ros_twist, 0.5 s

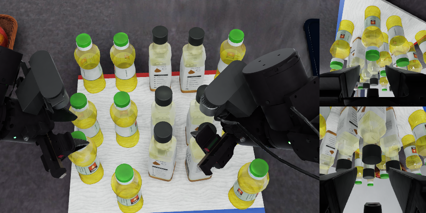R 276 -71 232, 41 51 -76, -77 64 1, 50. L 268 135 224, 28 -53 -80, 88 47 0, 50. Camera -2 2 760, 51 0 -86, 1 -100 0

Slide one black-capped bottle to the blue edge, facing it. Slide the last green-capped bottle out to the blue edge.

right_twist: {linear: {x: 0.000, y: -0.001, z: -0.052}, angular: {x: 0.00, y: 0.00, z: -0.19}}
right_gripper: {position: 0.050}
left_twist: {linear: {x: -0.001, y: 0.001, z: -0.054}, angular: {x: 0.00, y: 0.00, z: 0.25}}
left_gripper: {position: 0.050}
